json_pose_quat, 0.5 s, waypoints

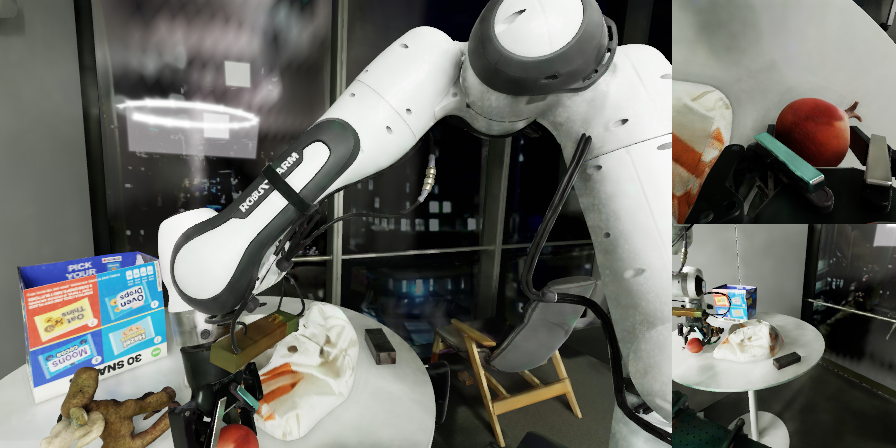R 416 299 41, -25 -7 -97, -40 92 3, 77. Camera 7 468 429, 75 -65 -13, -66 -75 2
{"arm": {"position": [0.416, 0.299, 0.041], "rotation": [0.131, 0.203, -0.970, 0.009], "gripper": 0.077}}

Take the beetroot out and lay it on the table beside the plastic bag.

{"arm": {"position": [0.416, 0.295, 0.047], "rotation": [0.114, 0.197, -0.974, 0.020], "gripper": 0.087}}
